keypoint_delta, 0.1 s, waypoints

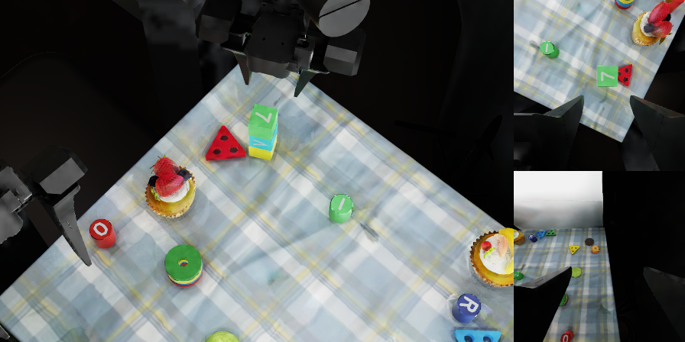R -187 655 209, 54 66 -52, -71 1 -71, 86. L 20 799 516, -11 95 -27, -97 -4 26, 56. Camera 921, 0 90 44, 100 0 0

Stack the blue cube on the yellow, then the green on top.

R500500500 L507478526497499500506499497
